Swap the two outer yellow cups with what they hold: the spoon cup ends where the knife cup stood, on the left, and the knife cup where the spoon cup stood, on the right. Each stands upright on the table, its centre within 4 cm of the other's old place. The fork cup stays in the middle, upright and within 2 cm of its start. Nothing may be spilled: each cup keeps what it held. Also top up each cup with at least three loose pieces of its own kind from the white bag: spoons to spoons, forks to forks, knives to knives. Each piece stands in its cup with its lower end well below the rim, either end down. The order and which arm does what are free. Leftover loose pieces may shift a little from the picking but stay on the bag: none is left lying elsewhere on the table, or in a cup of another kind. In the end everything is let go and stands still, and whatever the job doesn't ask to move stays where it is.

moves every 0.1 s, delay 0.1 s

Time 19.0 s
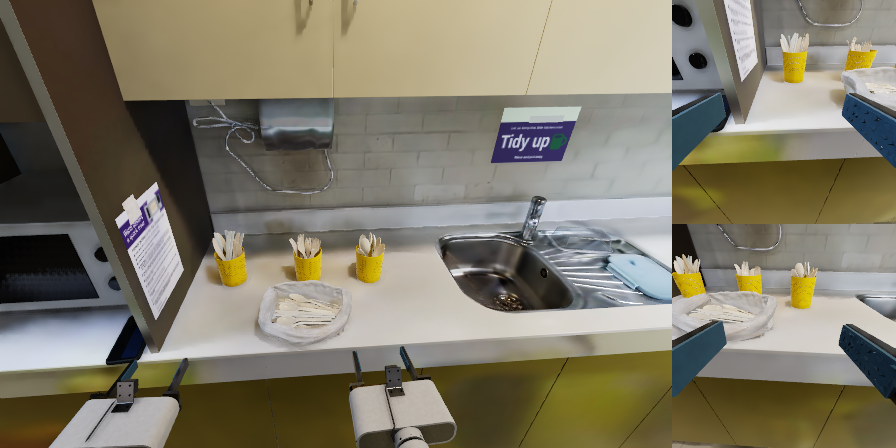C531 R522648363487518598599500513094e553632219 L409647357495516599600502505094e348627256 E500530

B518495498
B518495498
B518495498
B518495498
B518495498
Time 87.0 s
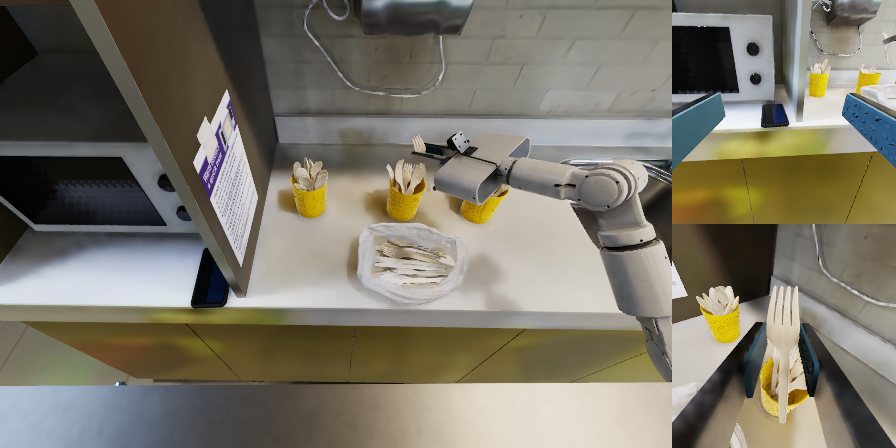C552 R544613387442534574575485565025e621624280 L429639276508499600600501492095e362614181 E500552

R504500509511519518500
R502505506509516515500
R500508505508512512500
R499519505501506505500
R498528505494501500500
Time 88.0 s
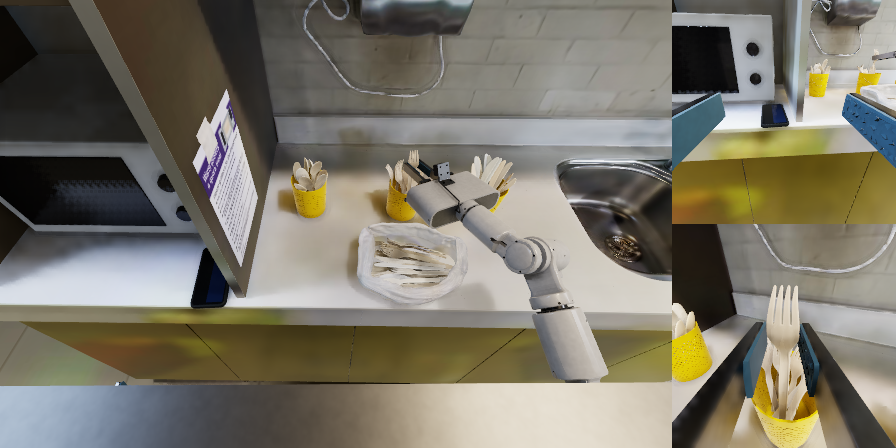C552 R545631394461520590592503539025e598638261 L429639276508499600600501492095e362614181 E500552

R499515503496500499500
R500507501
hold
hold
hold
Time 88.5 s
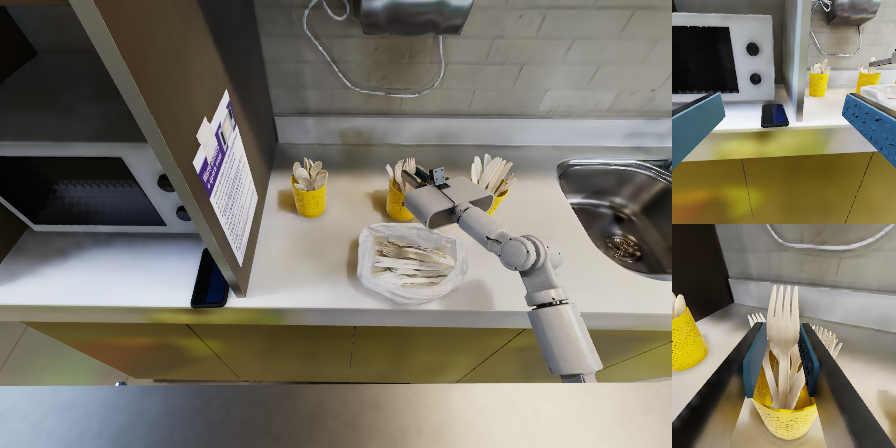C552 R544636395461525589592504539025e597638262 L429639276508499600600501492095e362614181 E500552

R500501500500500500514
R500502500500500500511
R503499493
R506496486
R506498483497496496500
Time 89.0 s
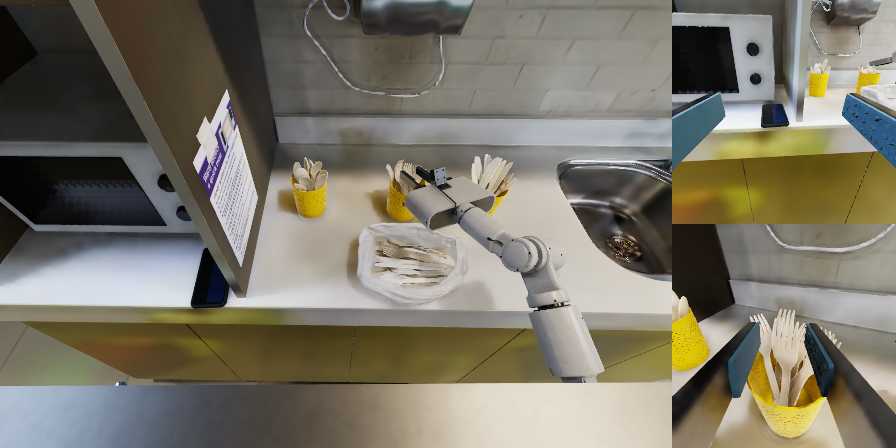C552 R545635393461525589592504539036e599638262 L429639276508499600600501492095e362614181 E500552

R506501482494493492500
R504504481490489486506
R502507480487485482506
R502506481487484481514
R502507481487484481512
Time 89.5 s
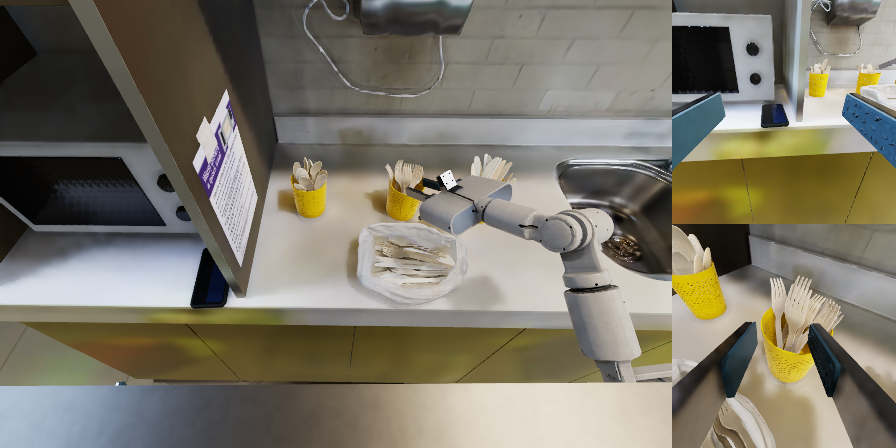C552 R547638382454550573582493557045e610633270 L429639276508499600600501492095e362614181 E500552

R501507481487484482514
R500506482487484482510
R499505482487484482514
R498505482486484482510
R497504481486484482514
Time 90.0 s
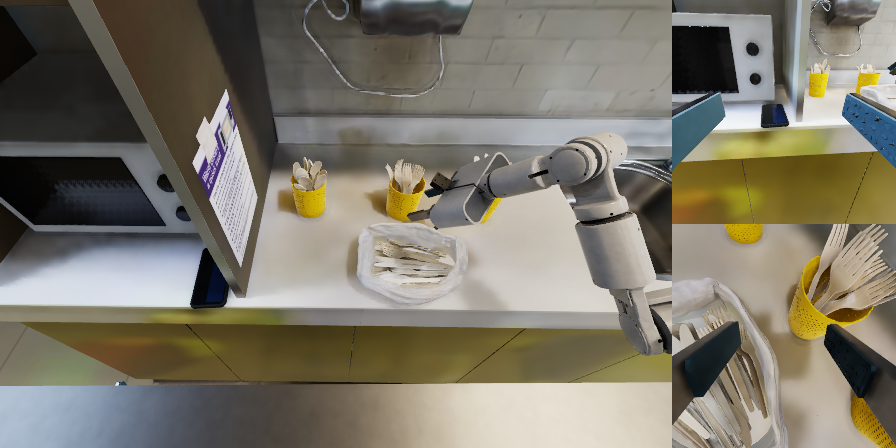C552 R548642371459581542556486582071e614616292 L429639276508499600600501492095e362614181 E500552

R497503480487484482511
R496503480487484483514
R496503479487484483510
R496502480490486486500
R495502481492489489500
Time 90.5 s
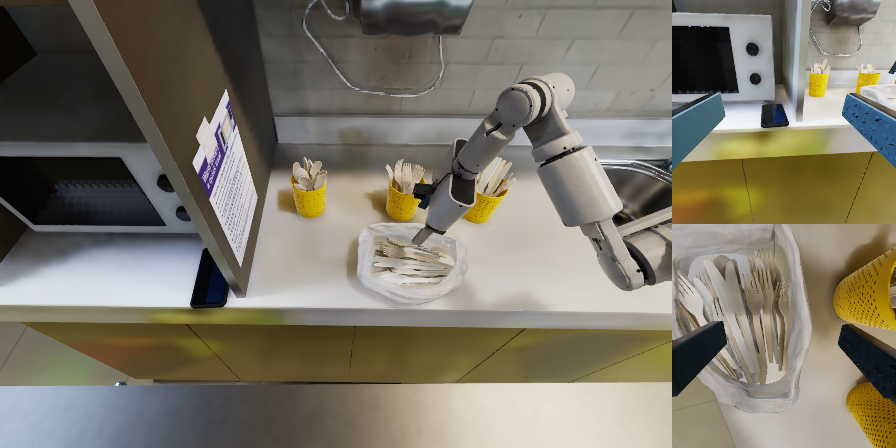C552 R546645360482598509524495597093e602598307 L429639276508499600600501492095e362614181 E500552

R496503485495493493500
R497502489497496496500
R499502495498498498500
hold
hold
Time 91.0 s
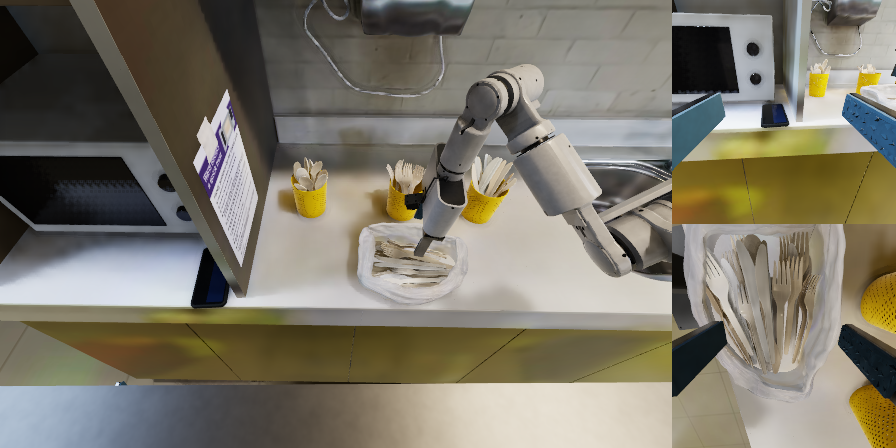C552 R545646354491600500515501599093e596594309 L429639276508499600600501492095e362614181 E500552

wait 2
R497504494500499500496
R494508489
R489514482500498502488
R486517477500496503490
R490513482500497501492
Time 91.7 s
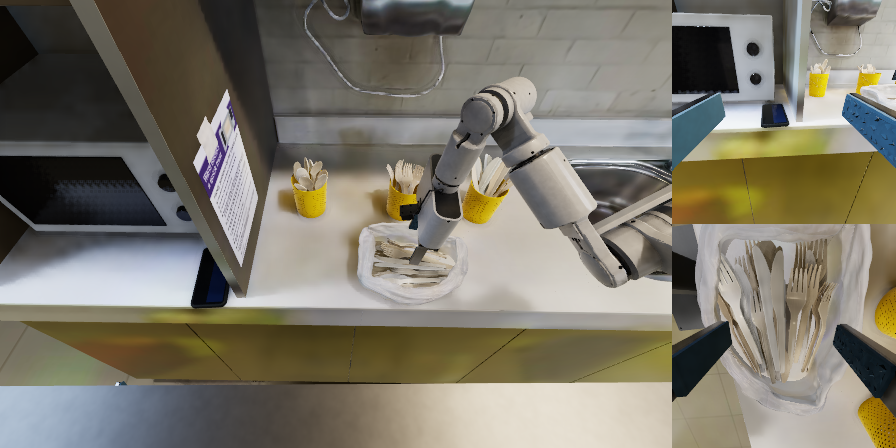C552 R541649348490599500512501599083e596598307 L429639276508499600600501492095e362614181 E500552

R493508489500498501495
R497504495
R500502499
hold
hold
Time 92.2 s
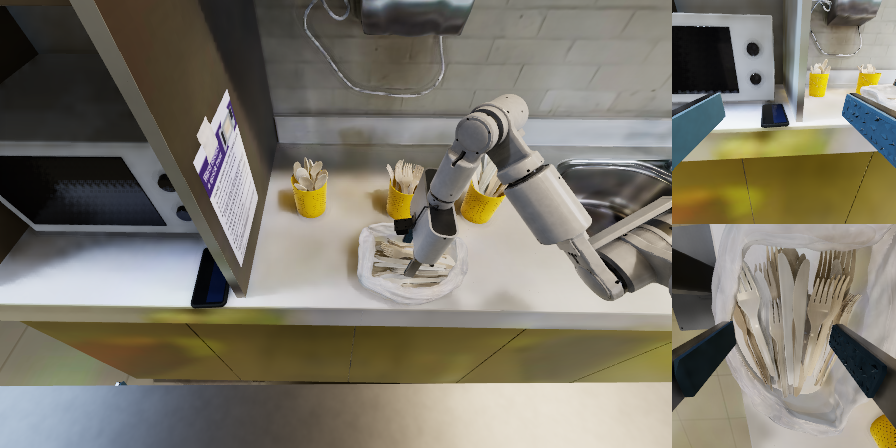C552 R539652344488599500509501600078e595602305 L429639276508499600600501492095e362614181 E500552

R495502503499500500485
R491505505497500500485
R487506507496500500475
R486507509495500500479
R485507510495499500471
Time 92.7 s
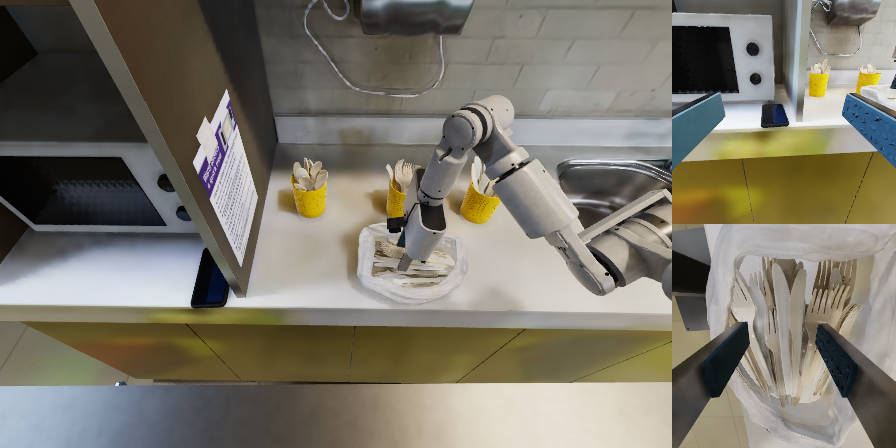C552 R535655346489599495509506599051e591599306 L429639276508499600600501492095e362614181 E500552

R485507509495499500478
R488509506496500500483
R493513503498500500491
R497512501
R499511499
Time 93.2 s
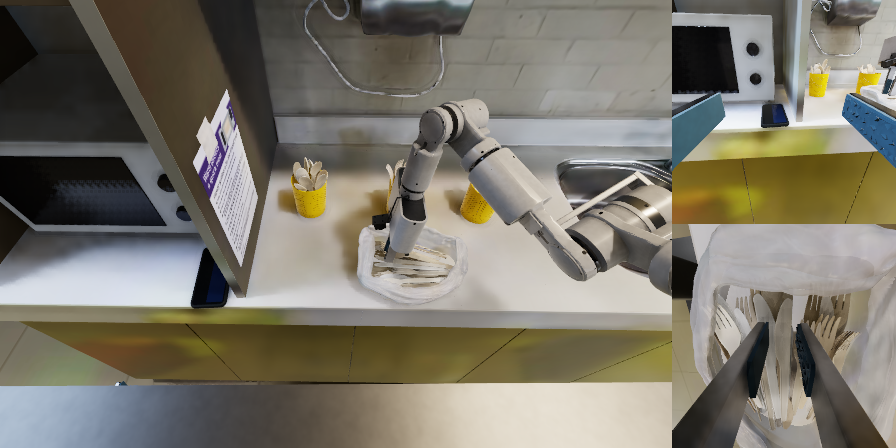C552 R530660350489599488508512599021e582594308 L429639276508499600600501492095e362614181 E500552

R500509499
R499507500
R499506500
R500506499
R500504499500500500494
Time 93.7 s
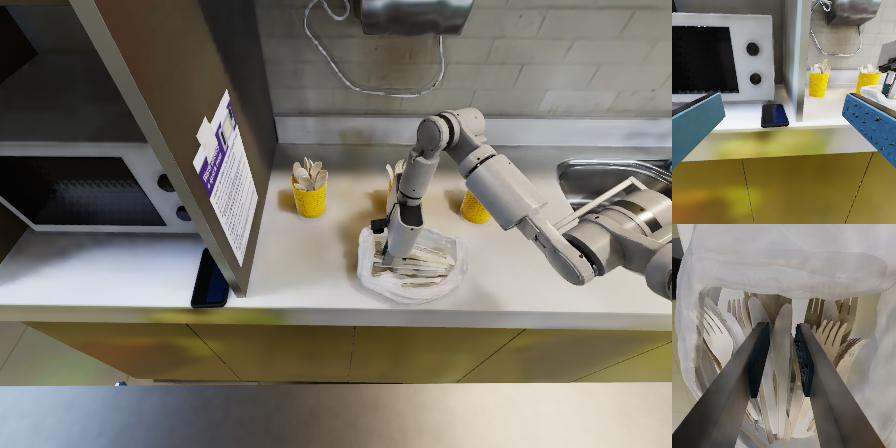C552 R529664349488599488508513599021e582595307 L429639276508499600600501492095e362614181 E500552

R500502500500500500494
R500501500500500500493
R500500501500500500495
R500493500
R500487500
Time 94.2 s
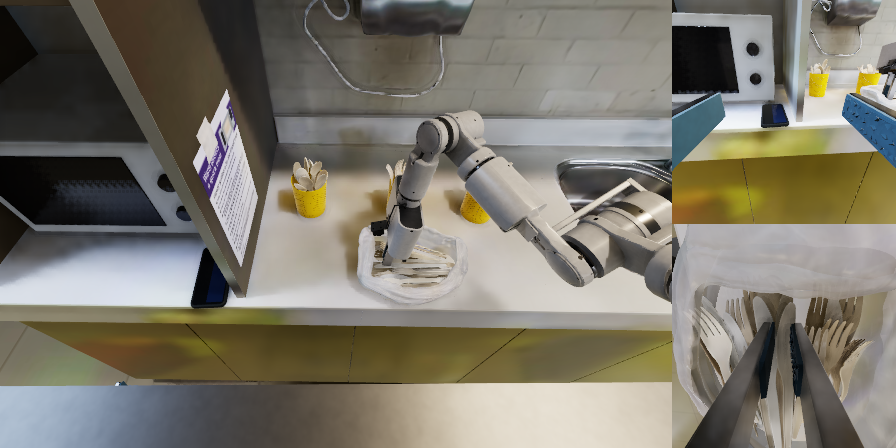C552 R529664349489599488508513599012e582595307 L429639276508499600600501492095e362614181 E500552

R500481501
R500477500
R500481500
R500486500
R500493500
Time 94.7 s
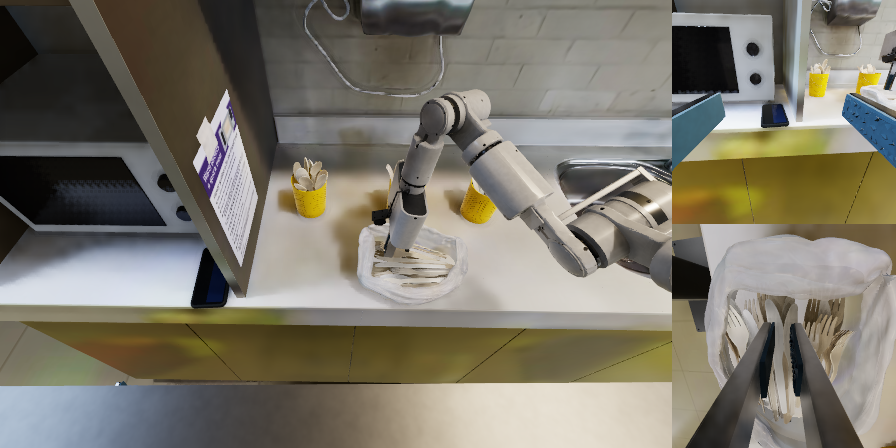C552 R529655349489599488508513599012e582592309 L429639276508499600600501492095e362614181 E500552

hold
hold
hold
R505498502501501499513
R510496503502501499513
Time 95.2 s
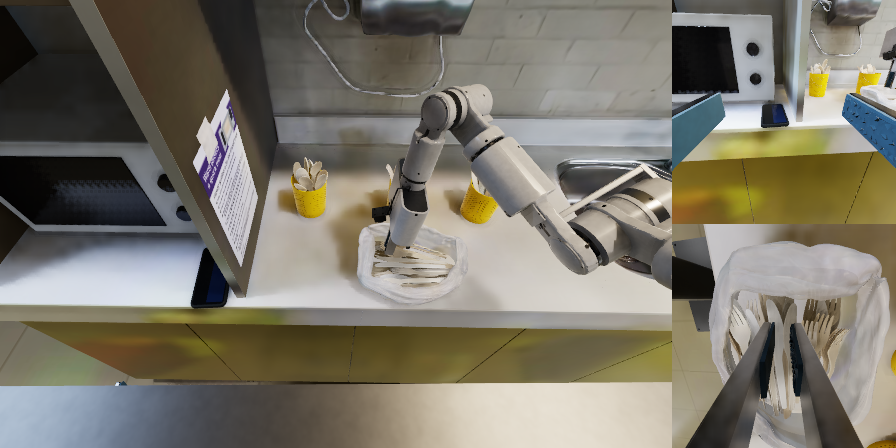C552 R529653349489599489508512599016e583591309 L429639276508499600600501492095e362614181 E500552

R515494504503501499524
R517493505503502499519
R518493505503502499529
R518492505504502499520
R517493504504502499529
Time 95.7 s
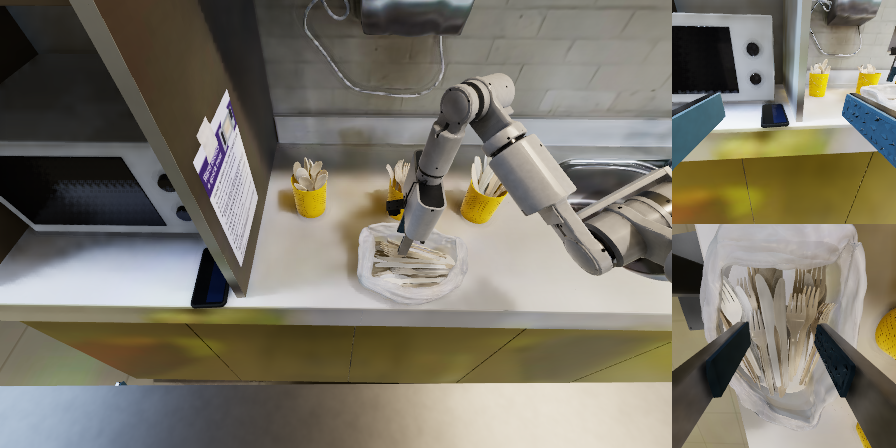C552 R537649352490599495511506599058e589592310 L429639276508499600600501492095e362614181 E500552

R517493504503502498519
R515494504502502499521
R512495504502502499512
R506498502
hold
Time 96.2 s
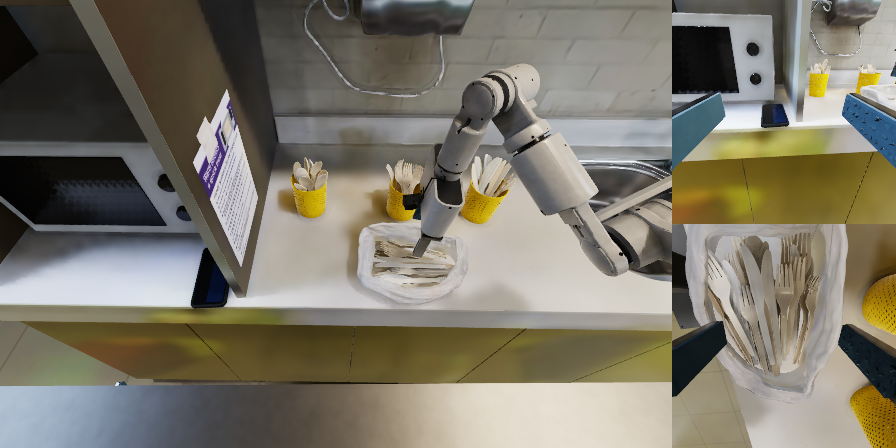C552 R544646353492600500515501599094e595593310 L429639276508499600600501492095e362614181 E500552

hold
hold
R497505494500499501495
R493509488500498502495
R489514481500497502489
R486517476500496502490
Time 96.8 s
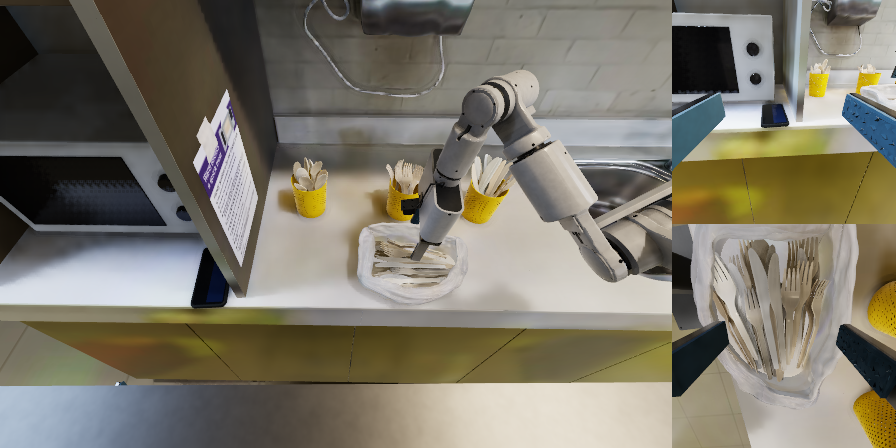C552 R542648350490600500513501599087e595596308 L429639276508499600600501492095e362614181 E500552

R490513482500497502492
R494508489500498501495
R497504495
R499502499
hold
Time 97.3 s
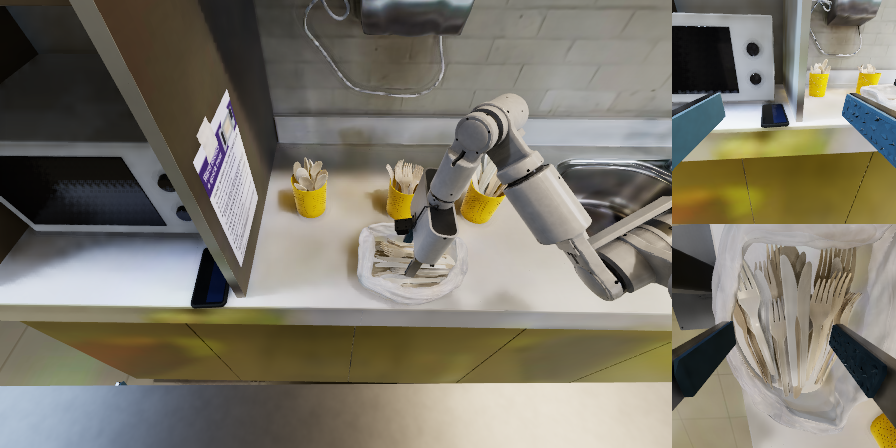C552 R539652343489599500509501600078e596602305 L429639276508499600600501492095e362614181 E500552

hold
R503503505499500502484
R505506510497500503484
R508509513495501503473
R508510514495501503478
R508510515495501504469
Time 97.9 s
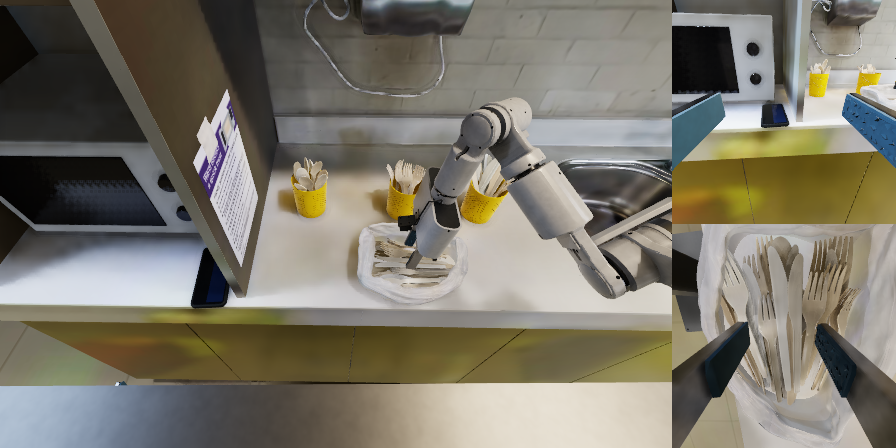C552 R541656347485599494509507599050e597601306 L429639276508499600600501492095e362614181 E500552

R508509515495501504477
R506512511496501503478
R503515507497500502487
R501514503499500501494
R499511501
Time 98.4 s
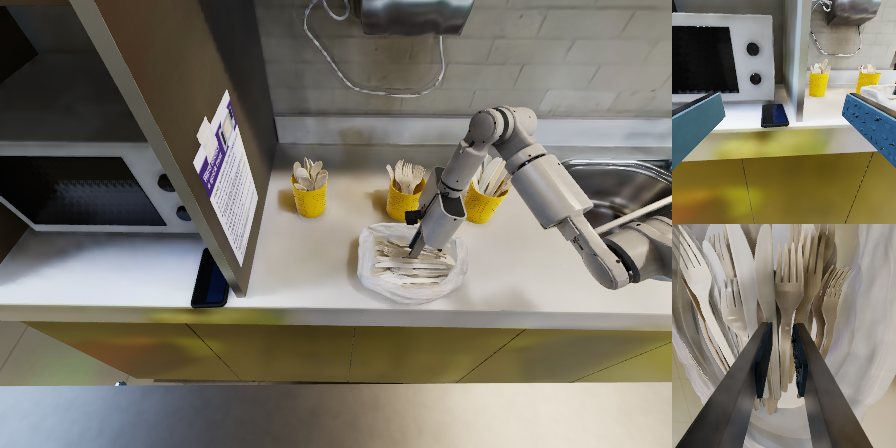C552 R545662353480597487510515598015e597598307 L429639276508499600600501492095e362614181 E500552

R499509500
R499508499
R499507499
R499506500
R500504500500500500495
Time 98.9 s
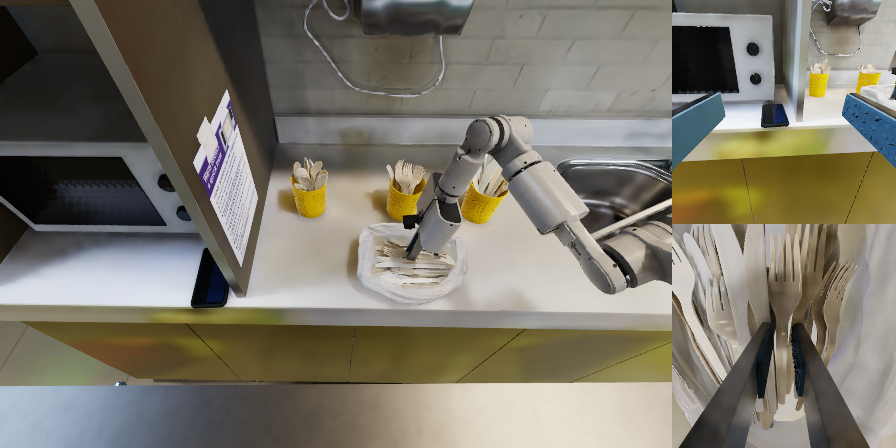C552 R544666354479597488510514598014e597600306 L429639276508499600600501492095e362614181 E500552

R500502499500500500495
R500501500
hold
R500494501
R501488503
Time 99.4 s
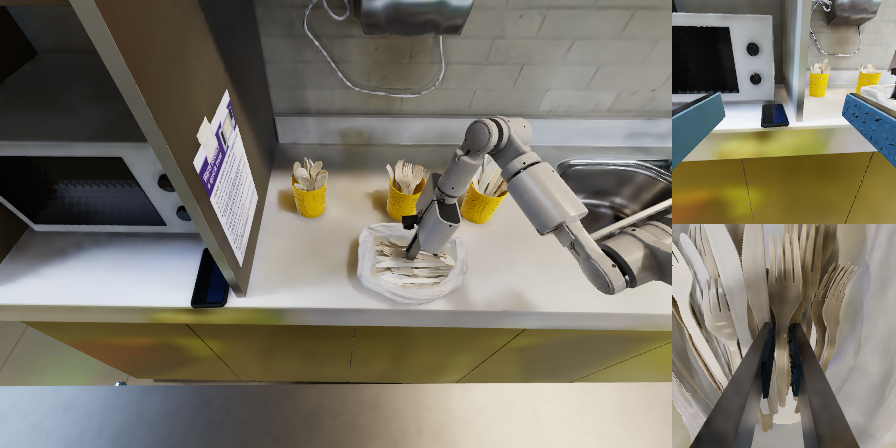C552 R544666354479597488510514598010e596600307 L429639276508499600600501492095e362614181 E500552

R501481505
R500477505
R500481503
R500486501
R499493501
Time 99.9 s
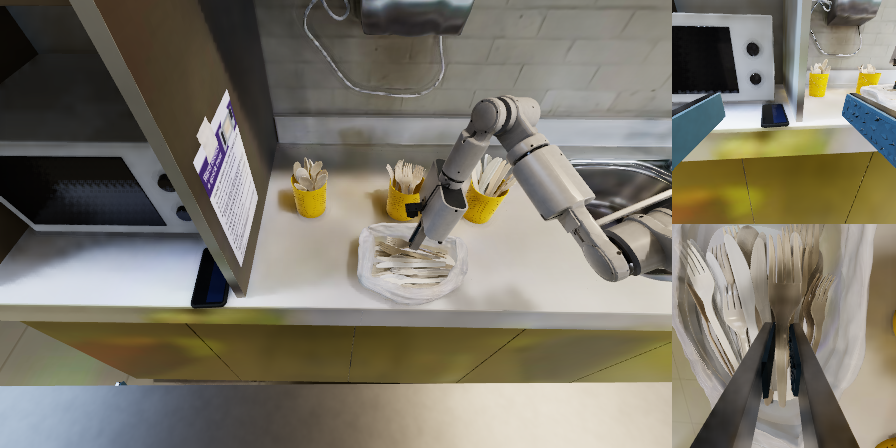C552 R545657355479597488510514598010e596595309 L429639276508499600600501492095e362614181 E500552

hold
hold
hold
hold
R500492501502501502495
R500483503504503504495
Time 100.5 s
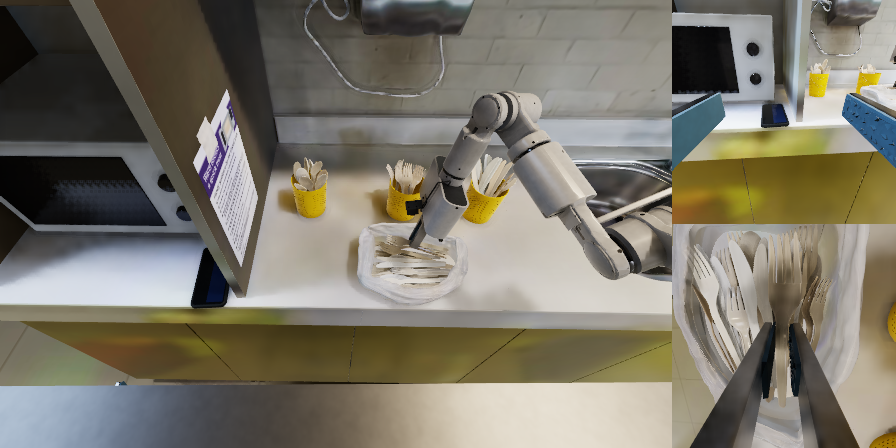C552 R544655355478597489510514599010e597596309 L429639276508499600600501492095e362614181 E500552

R500473511509508510495
R500464519513511516495
R501466523515512518495
R502471525516514519506
R502475524515514519500
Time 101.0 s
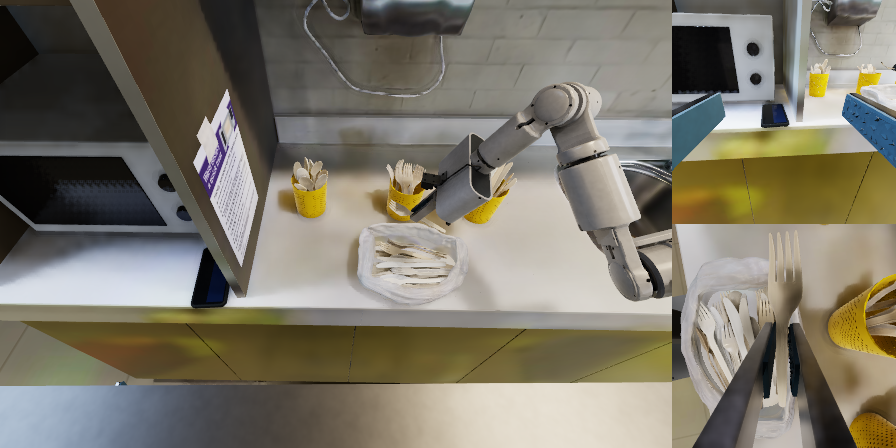C552 R543638364455588515526497596010e608604303 L429639276508499600600501492095e362614181 E500552

R502478524515514519500
R502481523514516519500
R503483520513517519500
R503485518514516519500
R503487517514517519500
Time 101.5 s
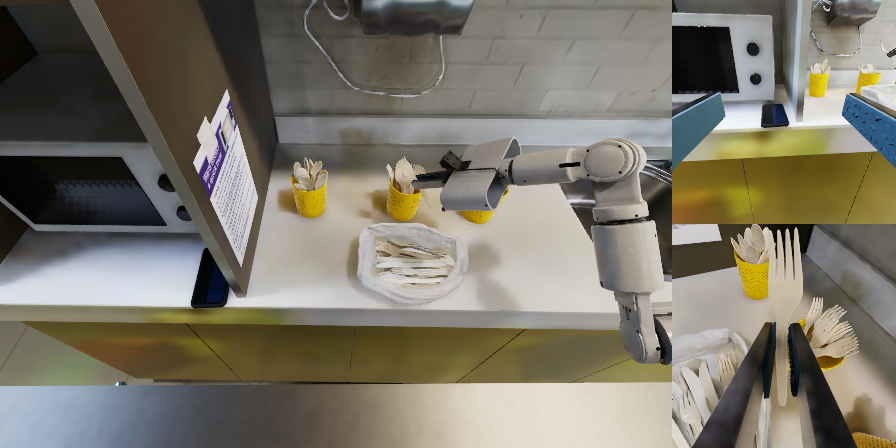C552 R544626377438557553557487581010e614622285 L429639276508499600600501492095e362614181 E500552

R503490516512518519500
R502490514512518518500
R503493513512519517500
R503496512512518517500
R501503511511515514500
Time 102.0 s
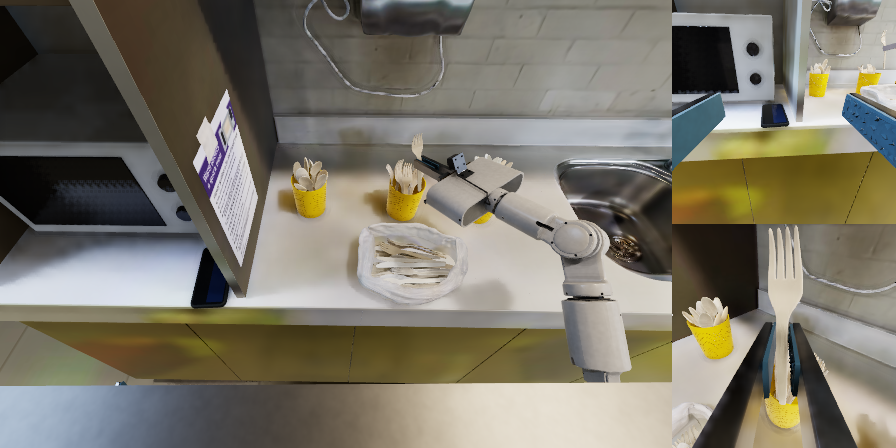C552 R546619386449519584584494553010e601638262 L429639276508499600600501492095e362614181 E500552

R500509510508513511500
R499518506502507506500
R500526504497502502500
R499529503495500500500
R500529503495500499500
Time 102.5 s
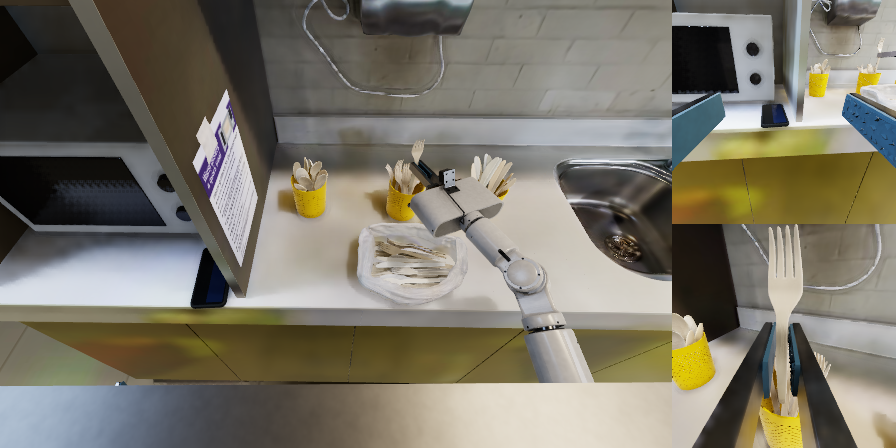C552 R546628390460508591592503540010e593640252 L429639276508499600600501492095e362614181 E500552

R500529503495500498500
R499529503495500499500
R500522502496500499500
R500515501497500499500
R499507501
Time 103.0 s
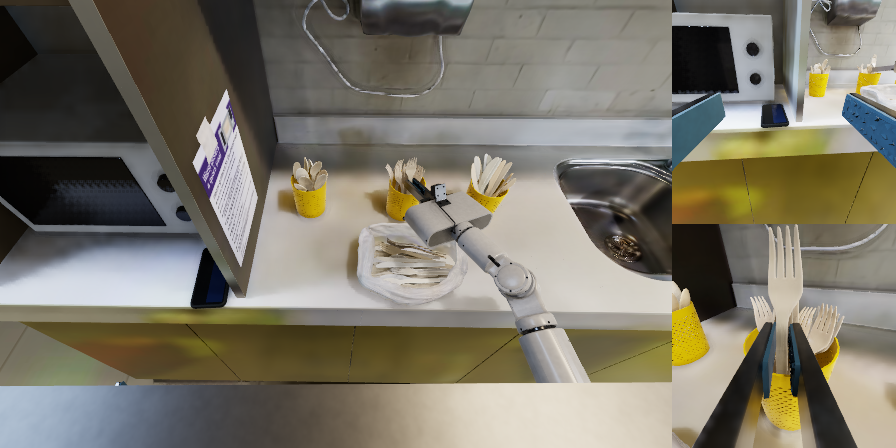C552 R545642391460517590592504540010e594640253 L429639276508499600600501492095e362614181 E500552

hold
hold
hold
hold
R500501500500500500514
R500501500500500500511
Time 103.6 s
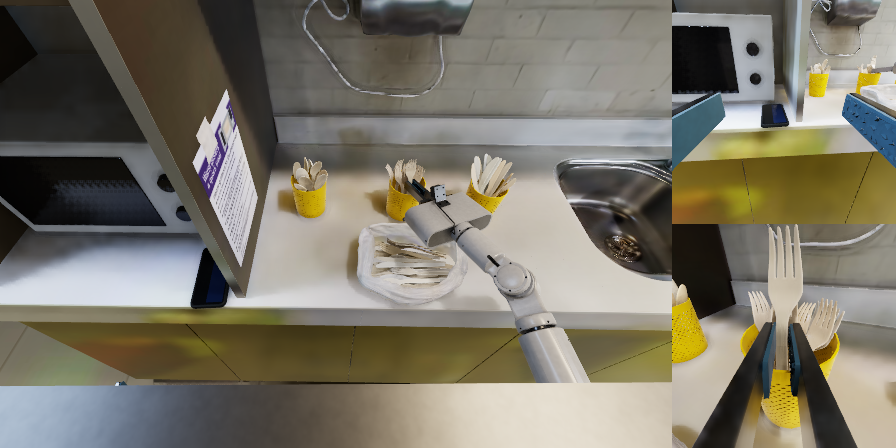C552 R545643391460518590592504539013e594640253 L429639276508499600600501492095e362614181 E500552

R504499493
R507497485
R509498476497496495500
R511500470493491491500
R509504474489486486508
